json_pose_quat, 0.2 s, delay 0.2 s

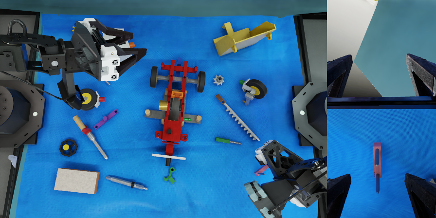R -159 -268 53, -1 0 -100, 82 57 0, 62. L 95 78 242, 30 -85 -42, 77 48 -42, 62. Camera -136 20 657, 23 -1 -97, 1 -100 1
{"right": {"position": [-0.159, -0.268, 0.053], "rotation": [0.003, -0.461, -0.887, 0.000], "gripper": 0.062}, "left": {"position": [0.095, 0.078, 0.242], "rotation": [0.351, 0.308, 0.786, -0.406], "gripper": 0.062}}

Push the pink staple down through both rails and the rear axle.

{"right": {"gripper": 0.063}, "left": {"position": [0.097, 0.072, 0.258], "rotation": [0.267, 0.184, 0.804, -0.498], "gripper": 0.063}}
